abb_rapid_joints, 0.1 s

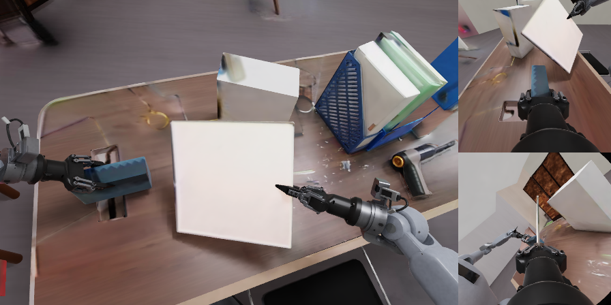R joints 67 -12 -118 111 98 -24 -49, 387 -205 238, 42 89 -16, 59 -40 -71, 5. L joints -19 -12 63 -94 -49 11 55, 464 244 126, 18 -69 -70, -97 -26 1, 55. Camera 152 3 853, 47 -12 -87, -6 -99 11
T_ROB_R: MoveAbsJ [66.6,-12.5,-117.8,111.2,98.3,-23.8,-49.3], vmax, fine, tool0;
T_ROB_R: g_MoveTo 5.5;
T_ROB_L: MoveAbsJ [-18.9,-12.1,63.5,-94.2,-48.8,11.4,55.4], vmax, fine, tool0;
T_ROB_L: g_MoveTo 55.1;

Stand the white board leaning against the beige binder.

T_ROB_R: MoveAbsJ [66.3,-1.2,-111.6,107.0,99.3,-25.5,-50.7], vmax, fine, tool0;
T_ROB_R: g_MoveTo 0.0;
T_ROB_L: g_MoveTo 14.2;
